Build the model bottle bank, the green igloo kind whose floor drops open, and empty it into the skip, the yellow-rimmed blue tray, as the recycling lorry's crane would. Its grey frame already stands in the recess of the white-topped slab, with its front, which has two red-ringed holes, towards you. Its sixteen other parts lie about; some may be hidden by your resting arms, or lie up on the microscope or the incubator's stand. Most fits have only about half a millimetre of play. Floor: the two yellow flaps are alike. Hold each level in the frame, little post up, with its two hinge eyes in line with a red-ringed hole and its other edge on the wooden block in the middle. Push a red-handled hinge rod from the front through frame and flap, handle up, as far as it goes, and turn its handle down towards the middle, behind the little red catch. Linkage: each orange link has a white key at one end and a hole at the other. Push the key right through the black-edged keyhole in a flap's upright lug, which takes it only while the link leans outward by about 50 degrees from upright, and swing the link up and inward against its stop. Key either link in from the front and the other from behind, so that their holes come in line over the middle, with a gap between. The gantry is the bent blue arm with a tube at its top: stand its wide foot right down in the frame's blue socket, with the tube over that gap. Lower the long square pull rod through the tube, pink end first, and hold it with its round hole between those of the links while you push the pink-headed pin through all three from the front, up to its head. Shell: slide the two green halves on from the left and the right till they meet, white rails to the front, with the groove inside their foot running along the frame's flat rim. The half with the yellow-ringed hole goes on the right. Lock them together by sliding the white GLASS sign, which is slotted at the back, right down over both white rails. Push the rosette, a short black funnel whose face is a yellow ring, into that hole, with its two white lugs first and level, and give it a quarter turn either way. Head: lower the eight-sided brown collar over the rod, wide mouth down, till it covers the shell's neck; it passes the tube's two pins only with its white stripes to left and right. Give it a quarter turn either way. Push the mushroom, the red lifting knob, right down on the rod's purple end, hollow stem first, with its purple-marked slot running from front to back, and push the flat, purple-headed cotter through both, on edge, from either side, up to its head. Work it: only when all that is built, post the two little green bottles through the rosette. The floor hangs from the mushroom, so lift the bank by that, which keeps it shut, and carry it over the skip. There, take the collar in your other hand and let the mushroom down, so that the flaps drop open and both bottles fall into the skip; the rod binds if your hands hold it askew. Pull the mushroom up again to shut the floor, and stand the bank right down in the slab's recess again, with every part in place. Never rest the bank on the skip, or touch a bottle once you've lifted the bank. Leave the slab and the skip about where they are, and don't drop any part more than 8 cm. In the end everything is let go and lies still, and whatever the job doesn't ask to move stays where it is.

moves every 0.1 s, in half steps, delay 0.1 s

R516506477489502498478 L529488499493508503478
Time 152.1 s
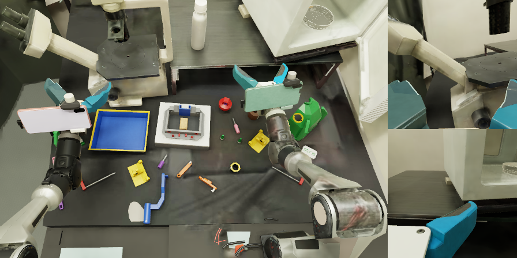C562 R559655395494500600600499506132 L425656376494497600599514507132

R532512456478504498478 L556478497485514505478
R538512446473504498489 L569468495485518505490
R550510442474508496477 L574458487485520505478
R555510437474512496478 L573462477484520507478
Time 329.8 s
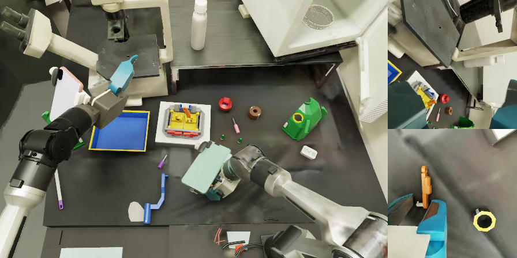C562 R527709309485598510557500582028 L464642365528544585542415530022

R499504497498498499488
R499504497498498499488
R501504498498498499489
R501504498498498499491
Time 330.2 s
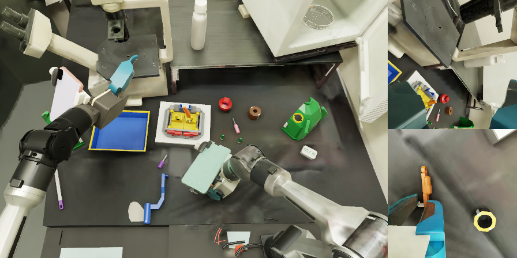C562 R526709309485598510557500582015 L464642365528544585542415530022

R501504498498498499495
R501504498498498499495
R501504498498498499494
R501504498498498499504
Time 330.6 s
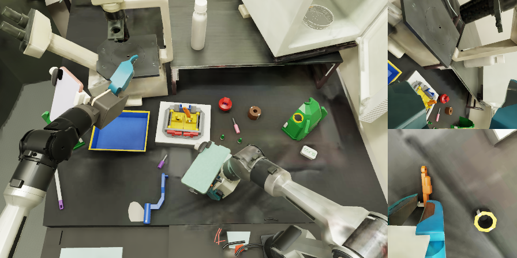C562 R526709309485598510557501582015 L464642365528544585542415530022

R501504498
hold
hold
hold
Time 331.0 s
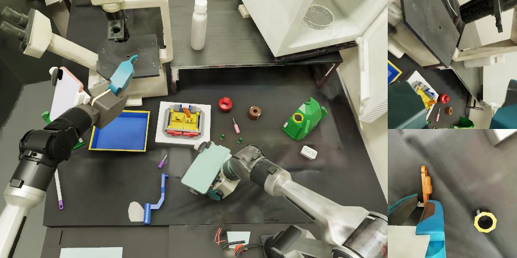C562 R526709309485598510556501583015 L464642365528544585542415530022

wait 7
R501498498 L483514501501496506500
R501496498 L466528505502494513500
R501486498 L437542503509488524506
R502474497 L417544501517486534506
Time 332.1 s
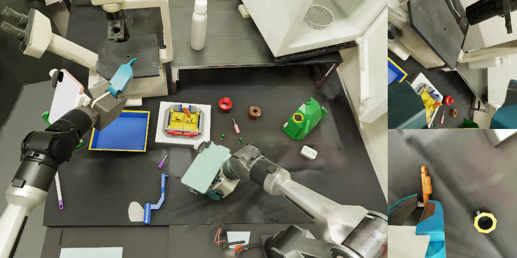C562 R526709309485598509556501583015 L461647365524546585546417532023

R507460511512492500500 L418528480532492543505
R509448527523484500500 L429508463545502549500
R512430552541472502500 L488480443555520552505
R508442547535476500500 L512468458542520538500
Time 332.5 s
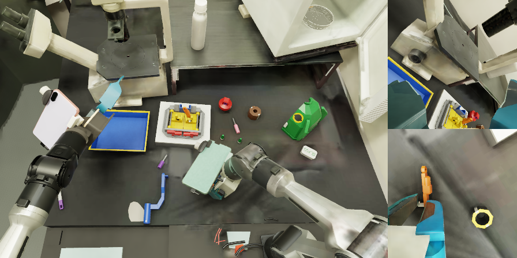C562 R528705310485598512553497585015 L448656361511538592564426522030

R502458534525484501500 L520464479528514520500
R497474520513494501500 L513468494515508507500
R495478516510496504500 L511478497508504502500
R493478515510498504500 L509484496506504501500
